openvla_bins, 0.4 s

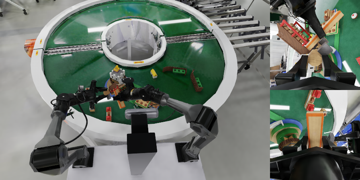R -89 37 844, -66 13 74, -72 16 -67, 31. L -169 15 826, 72 -17 67, -18 89 42, 29. Camera 920, 1 -57 -82

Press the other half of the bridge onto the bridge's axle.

128 128 128 128 128 128 0 130 128 130 128 128 128 0
